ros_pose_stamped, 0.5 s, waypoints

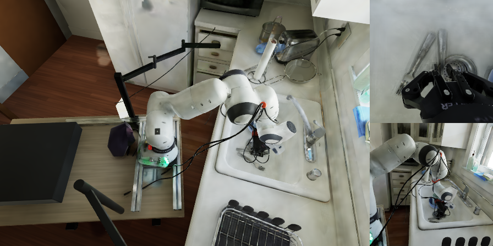R 545 46 -175, -27 6 -96, 21 98 0, 31. Camera 87 -469 981, 2 54 -84, 100 -4 0
pose: {position: {x: 0.5446, y: 0.0460, z: -0.1751}, orientation: {x: -0.106, y: -0.984, z: -0.017, w: 0.141}}
gripper: {position: 0.0305}

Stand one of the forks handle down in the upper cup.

pose: {position: {x: 0.5496, y: 0.0466, z: -0.1818}, orientation: {x: -0.107, y: -0.984, z: -0.016, w: 0.141}}
